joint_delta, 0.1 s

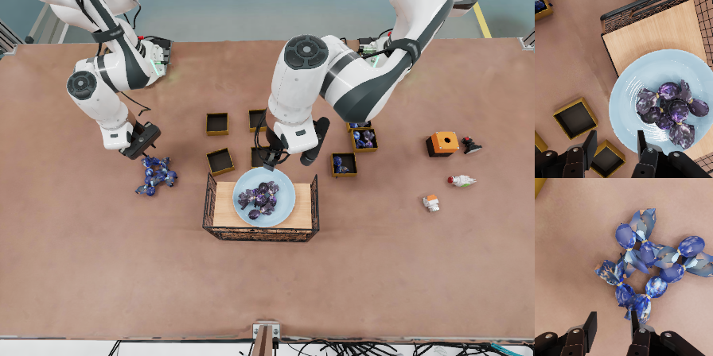R joints 22 -1 -6 -153 1 153 -38, 398 -412 86, 0 1 -100, 80 -60 0, 39. L joints -17 27 -32 -91 14 123 -118, 521 34 261, 10 -14 -99, 91 -38 14, 47. Camera 825 29 934, -35 -2 -94, 0 100 -2

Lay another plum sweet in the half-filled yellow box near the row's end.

R499522499509495511483499 L430596541656546447430499
